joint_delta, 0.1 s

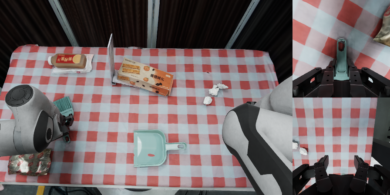R joints -10 -22 -6 -158 -3 136 30, 360 -352 204, 0 0 -100, -100 -4 0, 55. L joints -4 13 5 -156 -6 169 115, 391 272 25, 0 0 -100, -47 88 0, 20. Camera 176 -57 872, 40 1 -92, 4 -100 1

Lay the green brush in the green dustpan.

R501507501503501502502501 L489470514494516476486480
